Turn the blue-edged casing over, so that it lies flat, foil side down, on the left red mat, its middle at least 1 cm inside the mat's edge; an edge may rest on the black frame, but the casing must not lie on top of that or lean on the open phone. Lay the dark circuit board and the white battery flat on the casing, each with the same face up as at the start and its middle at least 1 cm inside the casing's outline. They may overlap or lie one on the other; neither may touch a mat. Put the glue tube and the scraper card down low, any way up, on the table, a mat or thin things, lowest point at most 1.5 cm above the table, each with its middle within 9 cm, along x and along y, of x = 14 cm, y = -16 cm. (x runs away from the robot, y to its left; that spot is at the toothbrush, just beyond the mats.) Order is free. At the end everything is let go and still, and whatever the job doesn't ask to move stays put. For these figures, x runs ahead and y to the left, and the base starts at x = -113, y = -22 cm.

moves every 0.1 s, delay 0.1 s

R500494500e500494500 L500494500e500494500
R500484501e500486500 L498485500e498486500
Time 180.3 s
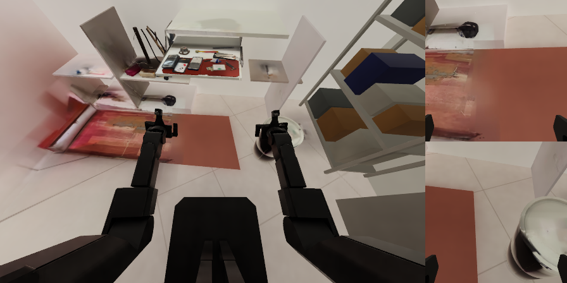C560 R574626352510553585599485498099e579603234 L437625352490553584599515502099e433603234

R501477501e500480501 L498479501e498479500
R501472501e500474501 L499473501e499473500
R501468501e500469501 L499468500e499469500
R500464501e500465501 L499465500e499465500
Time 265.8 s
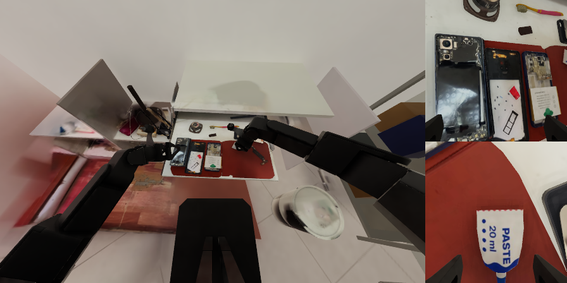C560 R542639325485599507551502586058e612570280 L461618309548570552587453483083e401587216

R500495504
R500497502
hold
hold
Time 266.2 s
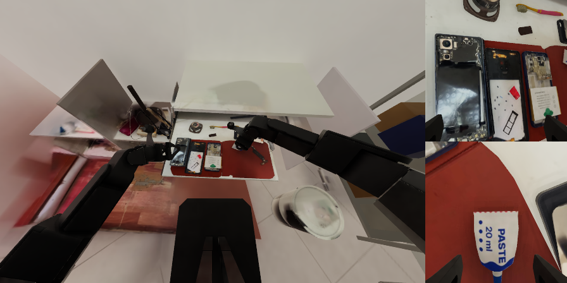C560 R541638326485599508551501586058e612569280 L461618309548570552587453483083e401587216

hold
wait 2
R499503501
R498506501500499500500
R498510501
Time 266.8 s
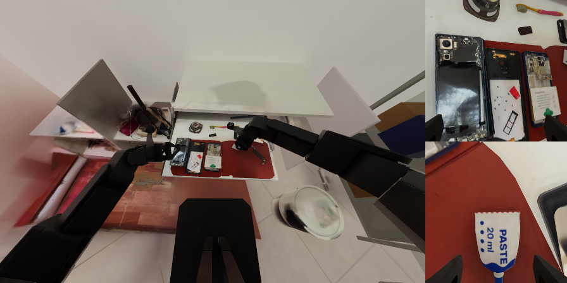C560 R541638325485599508551501586058e612570280 L461618309548570552587453483083e401587216

R500513502
R500514502
R501512500
R500512499
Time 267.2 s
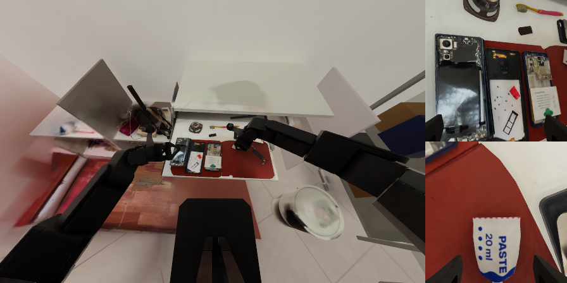C560 R541641326484598509550500586058e611570280 L461618309548570552587453483083e401587216

R500514498
R500514498
R500513497
R500513497
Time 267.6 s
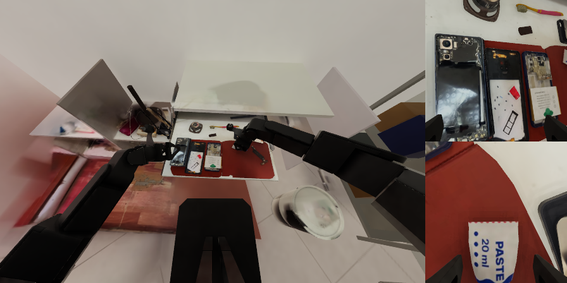C560 R541642327484598509550500586058e610570281 L461618309548570552587453483083e401587216

R500511496
R499510495
R500509495
R500509495
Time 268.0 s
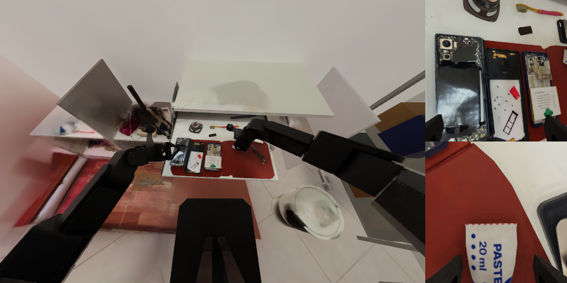C560 R541643327484598510550500586058e610570281 L461618309548570552587453483083e401587216

R500509495
R500509495
R499508495
R500505496
R500502499
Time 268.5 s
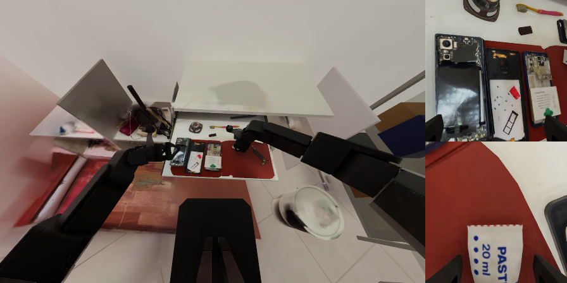C560 R541645326485599508551500586058e609571281 L461618309548570552587453483083e401587216

hold
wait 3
R500500499500500500495
R500499500500500500495
R500499500500500500490
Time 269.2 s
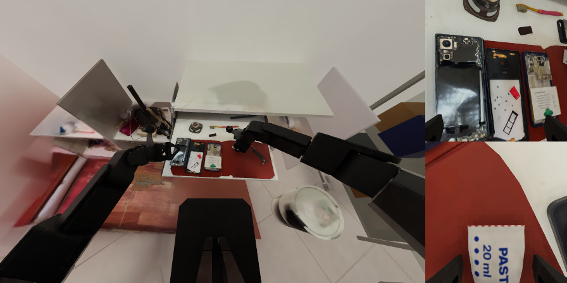C560 R541645326485599508551501586055e609572280 L461618309548570552587453483083e401587216

R500499500500500500490
R500499500500500500490
R500499500500500500490
R500499500500500500490
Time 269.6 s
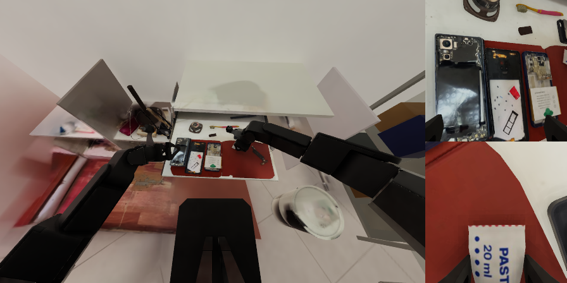C560 R541645326485599508551501586041e609572280 L461618309548570552587453483083e401587216

R500499500500500500490
R500499500500500500490
R500499500500500500495
R500499500500500500495
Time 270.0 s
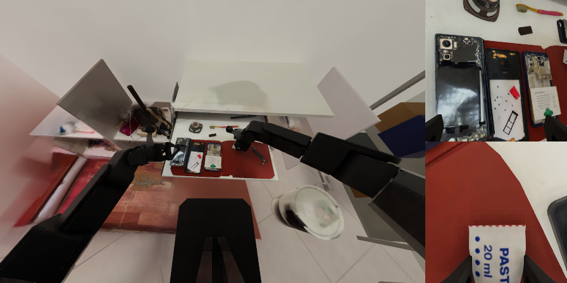C560 R541645326485599508551501586039e609572280 L461618309548570552587453483083e401587216

R500499500500500500495
R500499500500500500505
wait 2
R500495500
R500492500
R497485504
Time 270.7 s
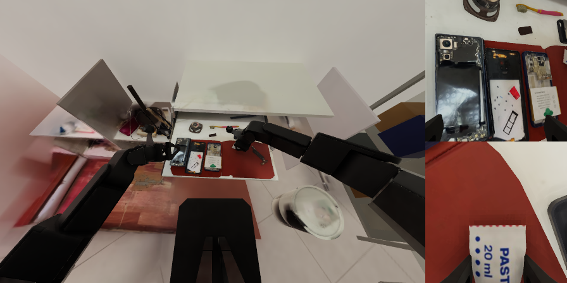C560 R541645326486599508551501586040e609572281 L461618309548570552587453483083e401587216

R493477508
R485475519
R478473532503500502500
R471478539503500502500
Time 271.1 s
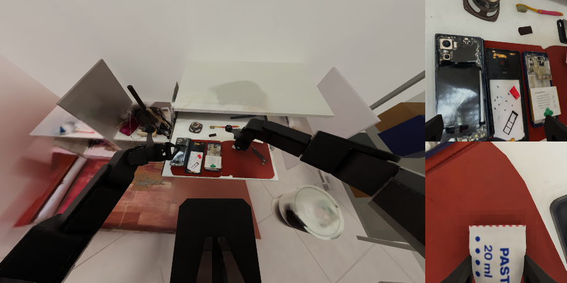C560 R539642326487599505550502586040e608571282 L461618309548570552587453483083e401587216

R474488540
R484494533
R488498532
R488500529
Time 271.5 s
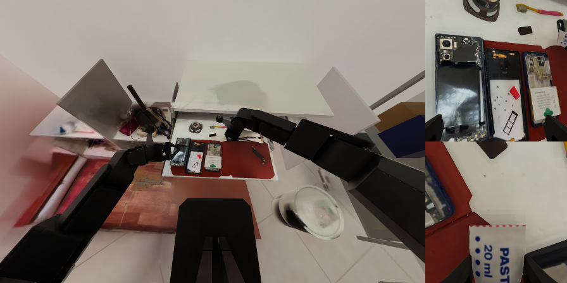C560 R528639337485599506549502587040e597570290 L461618309548570552587453483083e401587216

R488501527
R493498519
R498502515
R500504514
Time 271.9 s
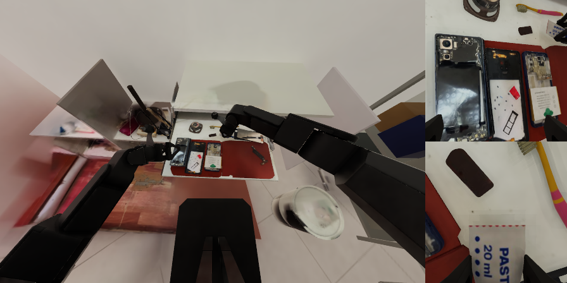C560 R523641343485599506550502587040e590569294 L461618309548570552587453483083e401587216

R500505513
R498502512
R500498512
R501498511
